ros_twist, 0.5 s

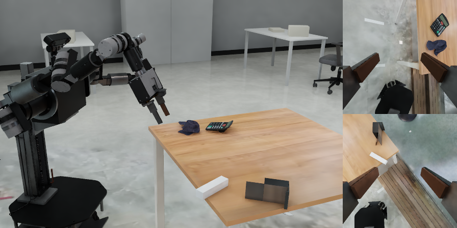R 819 -599 398, 47 -3 -88, -7 -100 0, 74. L 483 512 207, 54 -3 -84, 49 -80 34, 74. Base. Head -14 36. Camera 1118 -1783 851, -21 92 -34, 98 22 0

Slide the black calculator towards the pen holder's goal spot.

right_twist: {linear: {x: 0.000, y: 0.000, z: 0.000}, angular: {x: 0.00, y: 0.00, z: 0.00}}
right_gripper: {position: 0.074}
left_twist: {linear: {x: 0.000, y: 0.000, z: 0.000}, angular: {x: 0.00, y: 0.00, z: 0.00}}
left_gripper: {position: 0.074}
cmd_vel: {linear: {x: 0.051, y: -0.008}, angular: {z: 0.043}}
head: {pan: 0.00, tilt: 0.00}
